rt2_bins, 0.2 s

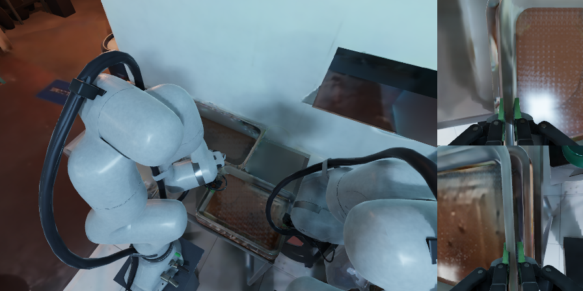R 308 -128 134, 18 37 -91, -2 -92 -38, 12. L 308 217 130, 3 -19 -98, 0 -98 19, 13. Camera -90 -27 1066, 53 28 -80, 46 -89 0

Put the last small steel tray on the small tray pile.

0 128 128 128 128 128 128 254 128 128 128 128 128 128 254
